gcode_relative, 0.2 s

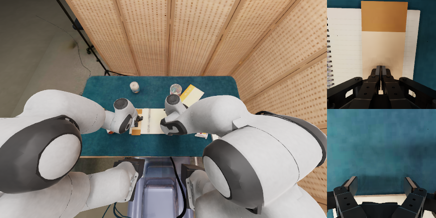R 416 -26 26, 1 -3 -100, -100 -5 -1, 70. L 361 237 31, 1 -1 -100, -12 99 -1, 1. Camera 158 8 846, 37 4 -93, 10 -99 0

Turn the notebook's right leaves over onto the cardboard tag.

T1 G91 G1 X0.4 Y2.0 Z-5.1
T2 G91 G1 X-0.6 Y0.5 Z0.6 A0.0 B0.0 C0.0 S0.3
